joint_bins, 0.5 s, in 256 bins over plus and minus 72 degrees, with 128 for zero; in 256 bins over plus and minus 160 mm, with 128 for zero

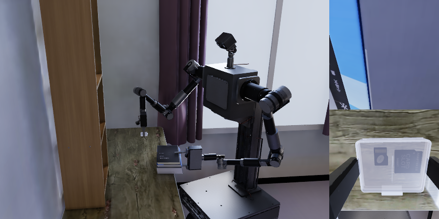R joints 132 -80 -97 -92 17 133 31, 525 -319 118, 0 0 -100, -35 -94 0, 52. L joints -65 -95 147 -81 133 45 -26, 421 -22 33, 94 -34 0, 0 0 -100, 82. Torso joints 510. Base. Head -7 39. Camera 1243 1507 1006, -41 -85 -34, -90 43 0

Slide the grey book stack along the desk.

128 128 128 128 128 128 128 145 137 136 132 121 132 132 116 255 128 128 128 128 128 128
